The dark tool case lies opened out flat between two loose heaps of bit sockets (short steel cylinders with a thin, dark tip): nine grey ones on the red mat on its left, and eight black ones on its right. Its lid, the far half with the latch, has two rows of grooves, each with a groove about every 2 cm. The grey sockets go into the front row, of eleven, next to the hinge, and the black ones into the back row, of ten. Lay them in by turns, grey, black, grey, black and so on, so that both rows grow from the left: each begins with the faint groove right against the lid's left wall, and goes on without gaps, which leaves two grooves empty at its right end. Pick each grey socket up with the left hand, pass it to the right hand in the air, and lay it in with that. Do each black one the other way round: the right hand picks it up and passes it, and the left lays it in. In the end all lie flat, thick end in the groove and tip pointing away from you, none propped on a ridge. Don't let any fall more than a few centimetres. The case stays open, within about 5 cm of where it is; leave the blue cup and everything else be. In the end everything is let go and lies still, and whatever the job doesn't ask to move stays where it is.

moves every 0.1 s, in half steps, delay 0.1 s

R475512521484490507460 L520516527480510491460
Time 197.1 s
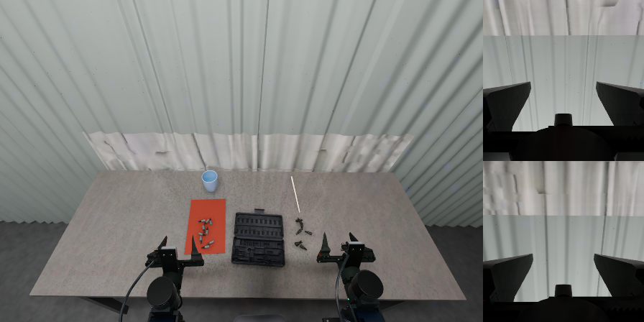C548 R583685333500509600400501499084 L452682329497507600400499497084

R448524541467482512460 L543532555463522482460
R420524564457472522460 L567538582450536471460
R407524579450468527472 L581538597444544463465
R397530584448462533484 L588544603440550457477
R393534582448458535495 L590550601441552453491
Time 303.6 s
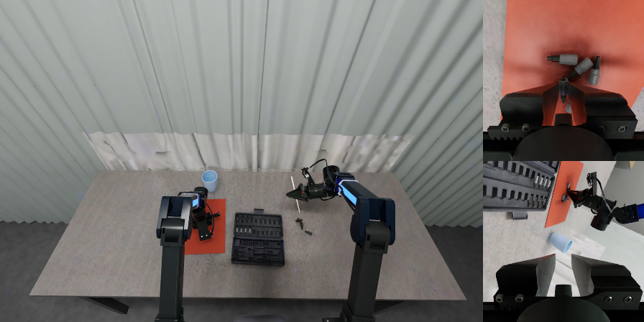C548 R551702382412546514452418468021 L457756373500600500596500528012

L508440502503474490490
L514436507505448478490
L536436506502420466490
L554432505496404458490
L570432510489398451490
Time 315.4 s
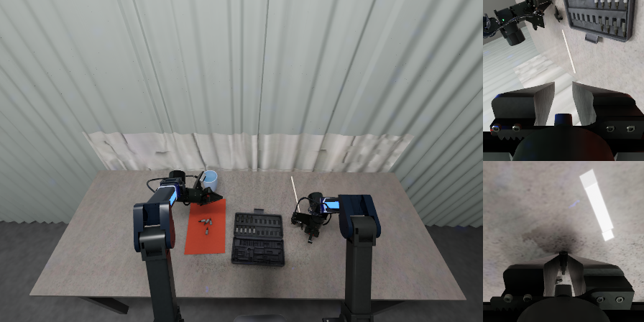C548 R583754365500600499457499410011 L481705379586547520449581528022

R463424508502522528490
R425416514501534544490
R397414520499542554490
R374420523495544560490
R366424524490544562490
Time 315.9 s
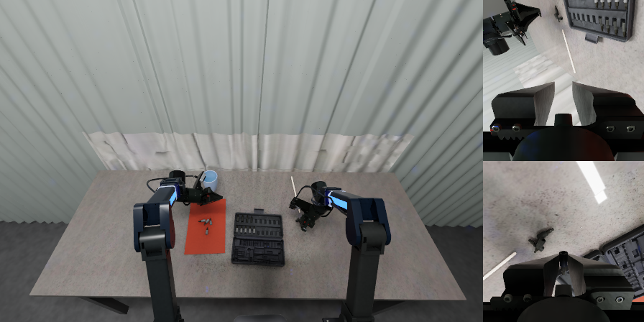C548 R569736369472596504441486421011 L481705379586547520449581528022

R364430524484544561490 L524504505
R364432530482542561490 L548508509
R364434534480540561490 L575510514
R362436536480538563490 L585510519
R372446533479532559490 L581508523
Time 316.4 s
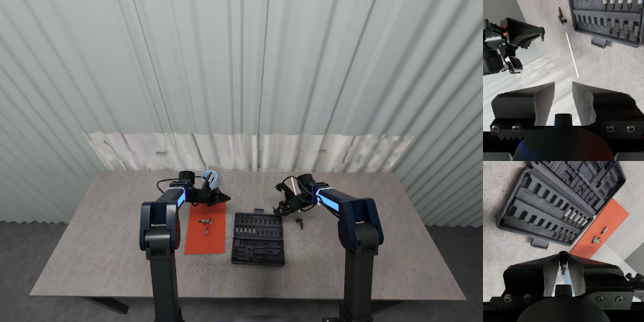C548 R536721374432573509435446446011 L492707380587546519450582528022

R382452531477526555490 L573508522502494502500
R410466527482520543490 L553508519502494502500
R433476522486516533490 L539510516
R467486518493510518490 L519506513
R487492513498504506490 L503504510
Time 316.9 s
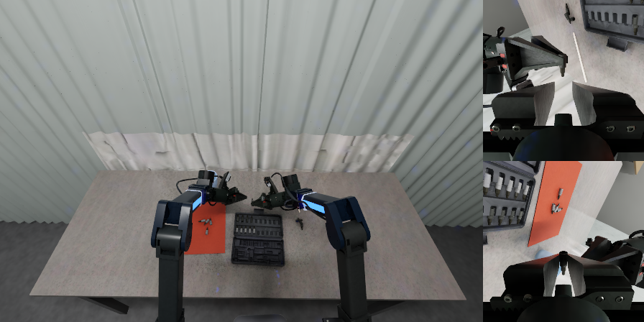C548 R513713379413547512452419467011 L508709382587546519450582529022

R499496510 L498502508
R500498506 L496502508
R500498506 L496502508
R502498506 L498500508
R500498506 L498500506
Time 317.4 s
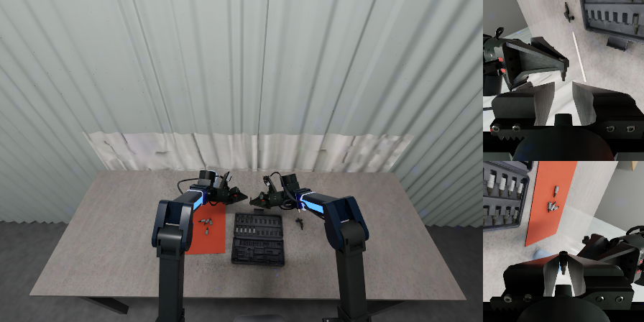C548 R513713379412547512452418468011 L507709383586547520449582528022

R500500504 L498500504
hold
hold
hold
hold
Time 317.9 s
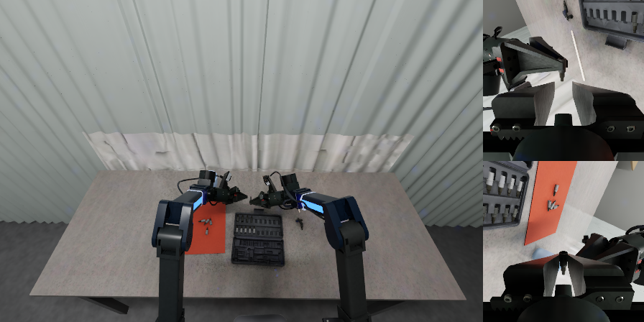C548 R512713380412547513452419467011 L507709383586547521449581528022

L520508505498500500500
L541518510
L540518506
L528510504
L508502504
hold
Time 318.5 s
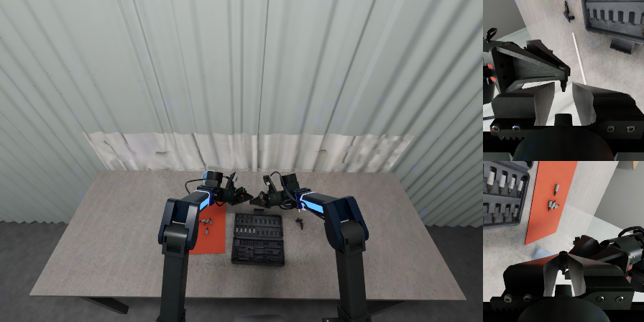C548 R513713380413547513452419467011 L514712384586547520449581527022

L498500500498502500478
L498500500498502500478
L500500496500502500491
L500500496500500500495
L498500496500500500495
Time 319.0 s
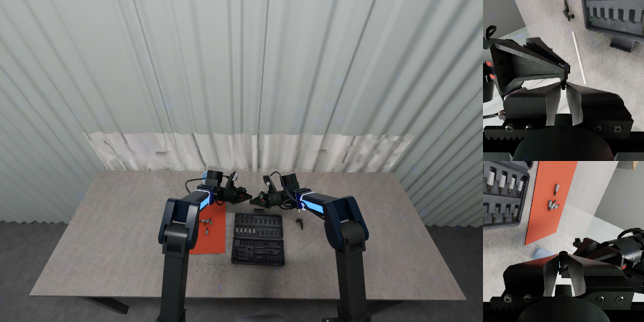C548 R513713380413547513452419468011 L514712385586547520449582527007

L500498498500500500495
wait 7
R502498502502502500514
R502498502502502500511
R504498502500500500508
R500498496
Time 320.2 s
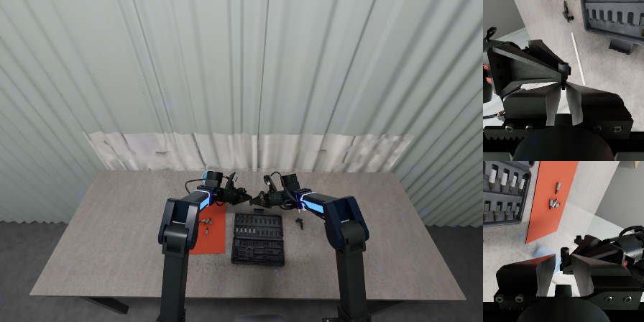C548 R513713381413547514451419467021 L513712384586548520449582527007

R526488494 L496520502497500516495
R555480491 L492540500492498532495
R588472495 L502568500489494549495
R605470494 L514588497484492561495
R611472494 L524592497484490565495
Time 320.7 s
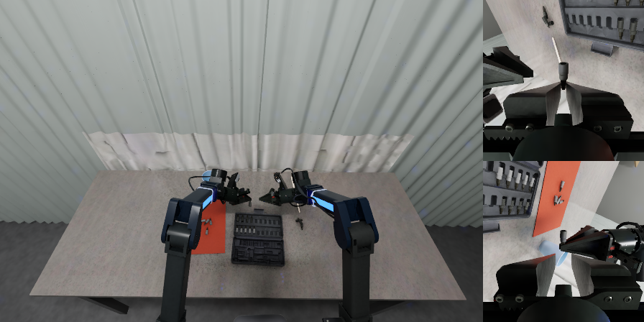C548 R529708382413547515450419468021 L514721385570569519428567521007

R609472494 L522588499484488567495
R597474492 L516588501484486567495
R587480491498496504500 L512588499484486569495
R563488490496496504500 L504584496484486561495
R547490491496496504500 L496580492487486555495
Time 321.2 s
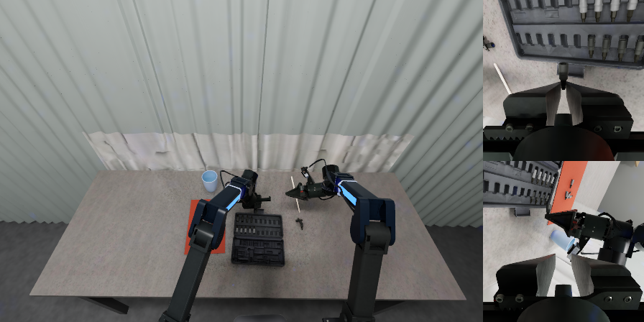C548 R554702384414548516449420468021 L522739386526595514404525513007

R517494489496494504500 L488564491492490536495
R499496488498496506500 L482550493495492518495
R490498491498496506500 L488540499498494506495
R490498493498498506500 L492538504
R490496493 L494534504
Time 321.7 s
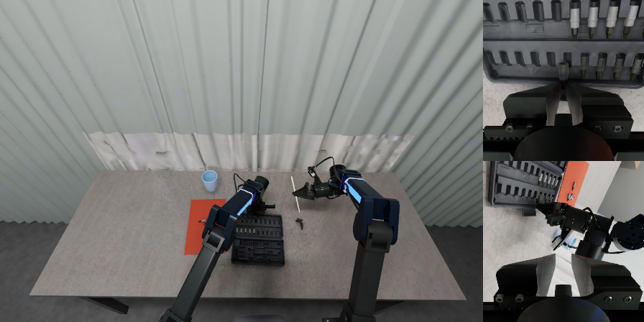C548 R557702384414548515450420467021 L521749385513599511401512509007

R490498493498498506500 L496526500
R494498496 L496518500
R496498498 L496514500
L494514500
L494512500
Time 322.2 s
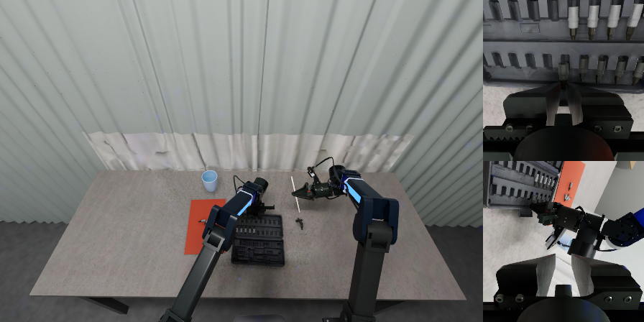C548 R556701383412546514452419467021 L521751385513599511401512508007

L494512498
L494512498
L496508500
L498506500
hold
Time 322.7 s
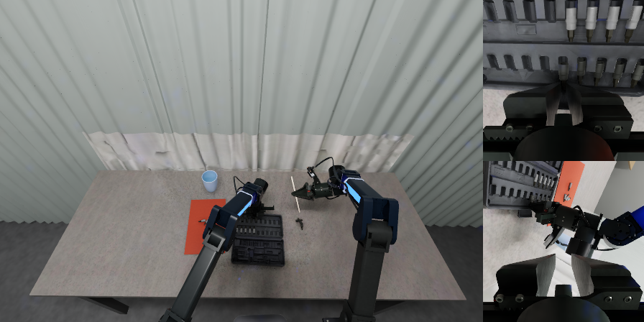C548 R556701383412546514452418467021 L520752385511599511401511508007

hold
hold
L500500500500500500514
L500500500500500500511
L500498500500500500507
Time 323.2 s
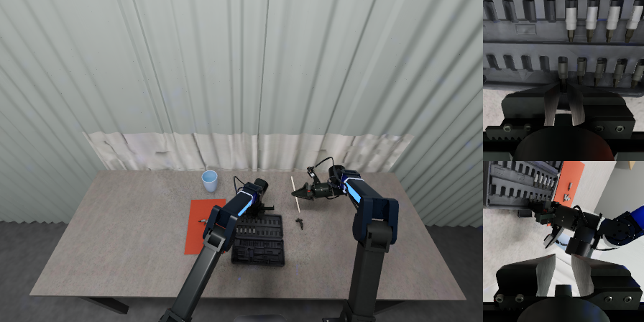C548 R556701383412546514452418467021 L520752385511599511401510507013

hold
L500478498
L500456498
L476438493498500502500
L453430487498500502500
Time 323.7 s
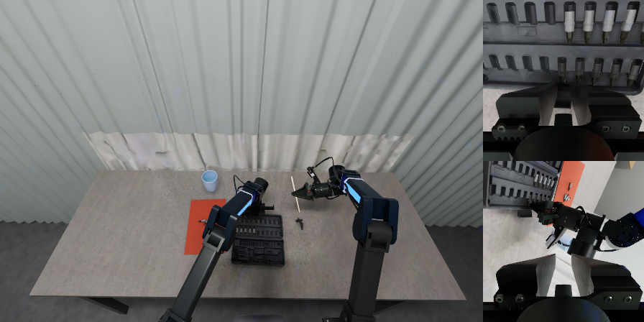C548 R556701383412546514452418467021 L520749384510599510401510507016

L410446471496498506500
L376464463494498508500
L362482462496500506500
L364490462498500506500
L368500462498502506500
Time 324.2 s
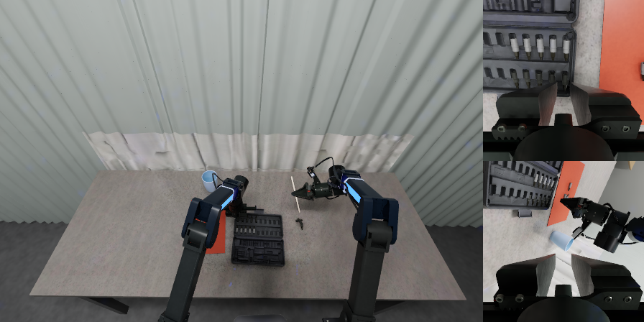C548 R556701383412546514452418467021 L494740375505600504400505503016

L372508463496502506500
L384520465496502506500
L394526468498502506500
L427532480
L459534490
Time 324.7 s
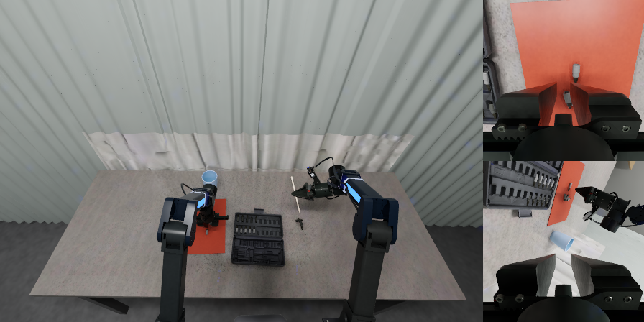C548 R556701383412546514452418467021 L465745365500600499400500501016

L486518501502506498500
L498506500
hold
hold
hold
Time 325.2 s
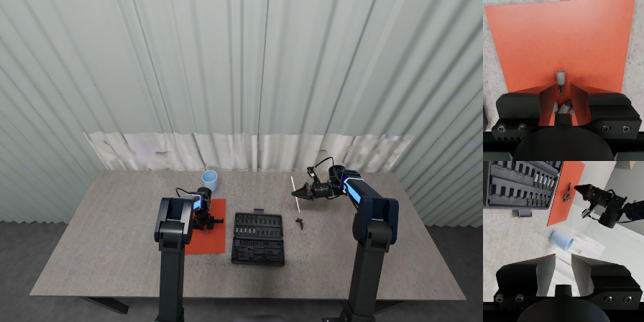C548 R556701383412546514452418467021 L461749365499600499400499503016

hold
hold
hold
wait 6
L500522500
L500544500
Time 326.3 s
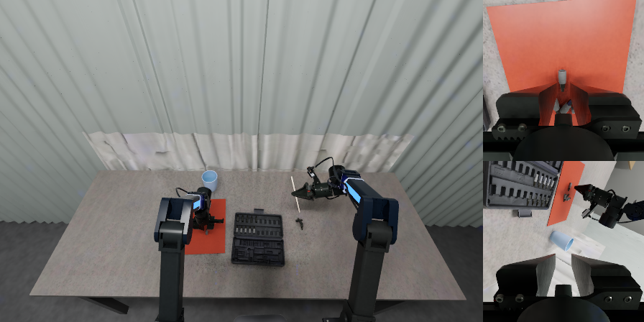C548 R556701383412546514452418467021 L462749365500600500400500503016

L500548500
L500540498
L500520502
L500512502
L500506500
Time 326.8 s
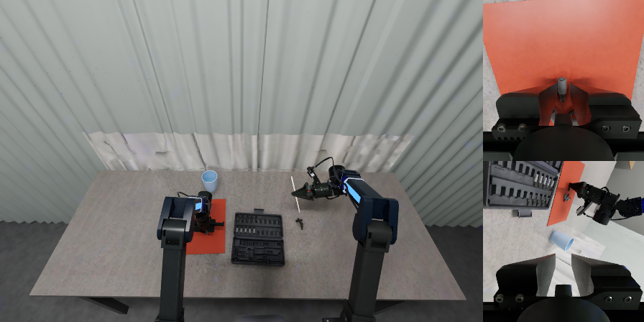C548 R556701383412546514452418467021 L462755365500600500400500503016

L500506498
L500504498500500500484
L500504500500500500484
L500504498500500500491
L500504498500500500491
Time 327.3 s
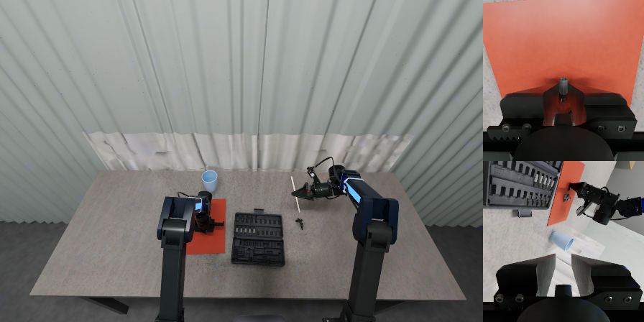C548 R556701383412546514452418467021 L462755365500600500400500504011

L500504500500500500491
hold
L500480500
L500458500
L514432503503502484491
L527416510508504468491
L561406518513506451491
L587402523515508441491
R466506500 L613404528518512433491
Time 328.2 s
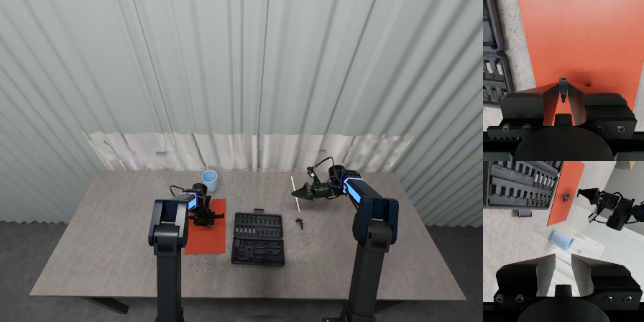C548 R556701383412546514452418467021 L469739367522597506403522506011

R430512502 L620408533520512433491
R389516506 L626414537522510433491
R373516511 L628416539524508433491
R381516515 L620424539524506437491
R391516518502506498500 L610432536521504441491
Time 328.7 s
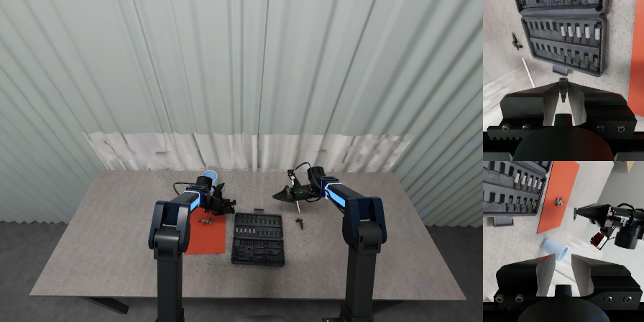C548 R534706382412546511454418467021 L497722375568572516427565519011

R421512517502508498500 L586448531517504453491
R439514515500506498500 L567466524512502465491
R473508512500506498500 L533482514505500480491
R495504510 L514488507502500492491
R505502510 L504492502
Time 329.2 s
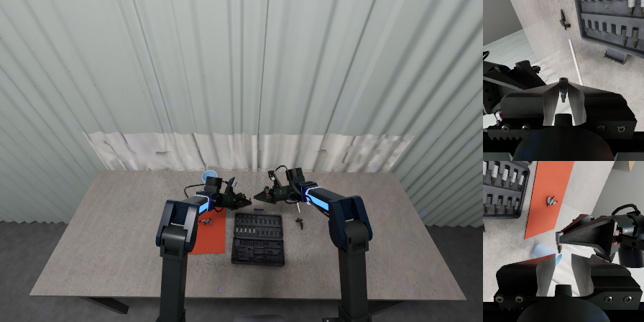C548 R517708383412546511453418467021 L513715379585548520448581528011

R506502508 L500494504
R506502508 L500494504
R506502508 L500492504
R504500506 L500494502
L500496502
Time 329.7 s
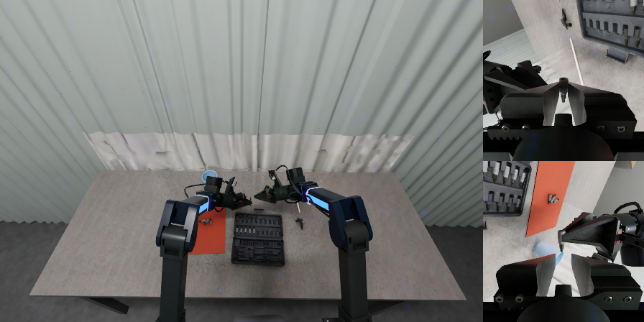C548 R518708384412546513452418467021 L513714380586548520448581528011

hold
hold
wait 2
R480510503498500500500
R462522506
R464522506
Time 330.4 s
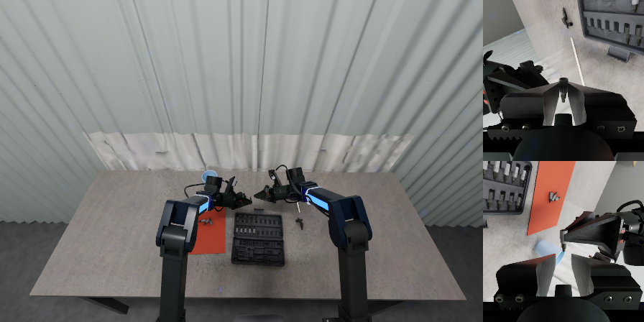C548 R516710385413547514451419468021 L513714380586547520449581528011

R472514502
R490502503
R498500504
R500500500498500500478
R500500500498500500478
